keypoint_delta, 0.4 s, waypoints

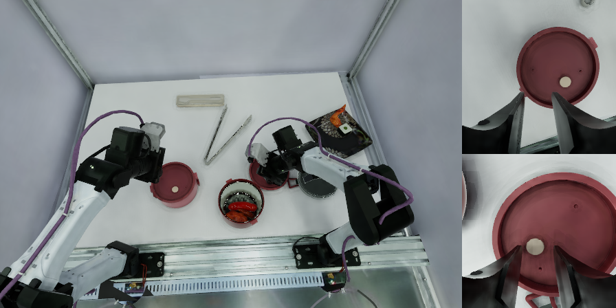R 129 852 363, -47 87 13, 28 0 96, 39. L -234 706 324, 17 81 56, 95 1 -31, 34. Camera 876, -1 88 47, 100 1 0

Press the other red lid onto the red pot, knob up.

R500500500511501537489500462 L500500500505500499496500501
